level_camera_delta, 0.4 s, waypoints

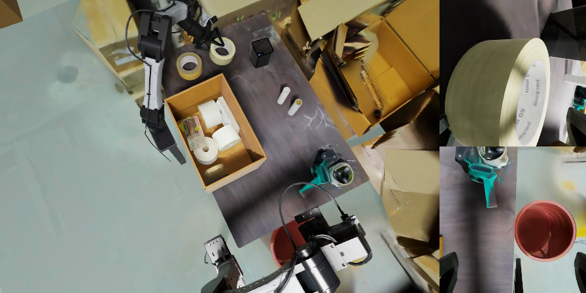R 283 736 -53, 41 88 25, 47 3 -88, 98. L -18 991 711, 74 63 -24, 57 -77 -29, 94. Camera 1047, 0 97 24, 100 0 0

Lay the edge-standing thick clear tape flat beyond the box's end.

R466490615507504502495 L463485499500499499505
